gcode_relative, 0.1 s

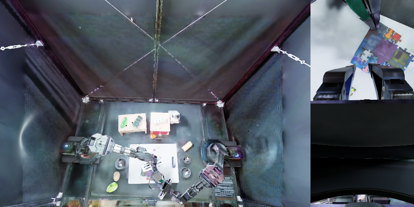R -189 -23 20, 53 78 -34, -83 56 -1, 0. L -108 -10 39, -15 -9 -98, -42 91 -2, 21. Camera -205 19 1252, 44 -2 -90, 2 -100 4

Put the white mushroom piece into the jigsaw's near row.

T1 G91 G1 X0.4 Y-0.3 Z0.0
T2 G91 G1 X27.0 Y-10.3 Z1.3 A-0.1 B0.1 C8.6 S21.8
